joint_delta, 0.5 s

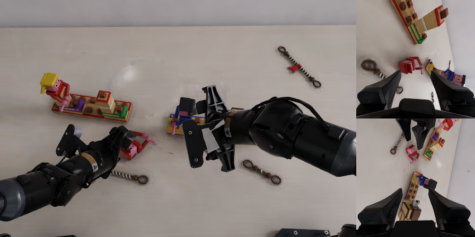R joints 39 81 -54 -4 35 -58, 247 -47 178, 40 38 -84, 84 21 49, 64. L joints -37 83 -18 -10 -12 -71, 249 138 82, 59 -36 -72, 47 -57 67, 74. Camera -4 8 698, 47 -1 -88, -2 -100 0

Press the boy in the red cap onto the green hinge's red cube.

R492491499515490505501 L497547455417546553501
